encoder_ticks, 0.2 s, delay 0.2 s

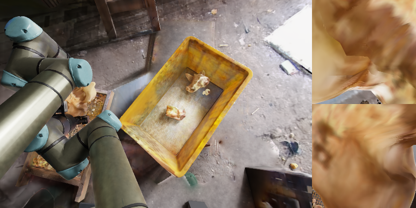R joints 134 -55 96 -153 -93 216, 436 367 319, 30 21 -93, 17 -97 -16, 60. L joints 90 -64 95 -121 -90 -1, 620 359 356, 0 1 -100, -2 100 1, 5. Camera 353 -44 967, 25 8 -96, 7 -100 -6
3576,1425,3139,306,986,4507,60,3066,1317,3132,666,1025,2035,5

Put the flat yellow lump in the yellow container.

3563,1392,3178,286,978,4507,60,3038,1294,3147,667,1026,2022,3
